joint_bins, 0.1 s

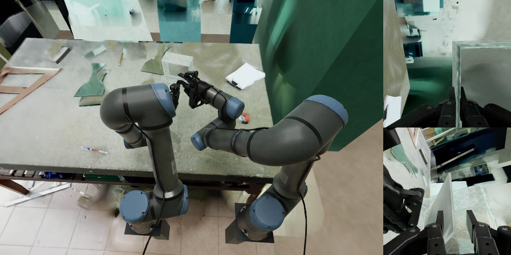R joints -47 -103 -125 40 98 -78, 534 106 362, 63 77 -12, 26 -6 96, 30. L joints -76 -123 -132 81 62 -94, 598 126 267, 96 -25 9, -8 3 100, 5. Camera -164 16 1050, 53 3 -84, 5 -100 -1

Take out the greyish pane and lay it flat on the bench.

125 128 130 119 134 141 39 128 134 126 118 129 131 0
